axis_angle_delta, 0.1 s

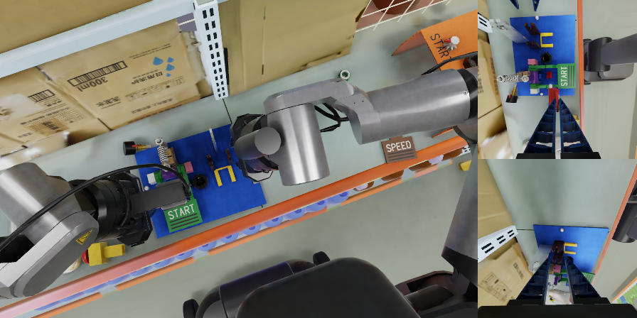R 352 -33 93, 20 23 -95, -98 4 -20, 28. L 301 156 119, 2 -26 -96, -100 2 -2, 6. Camera 205 11 846, 18 -6 -98, -33 -94 0

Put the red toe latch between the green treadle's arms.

right position: 0.0 0.0 0.0; rotation: -0.49 0.41 -0.77 0.1; gripper: 2.8
left position: 0.8 -4.0 -1.3; rotation: 0.23 0.95 -0.21 2.6; gripper: 0.0
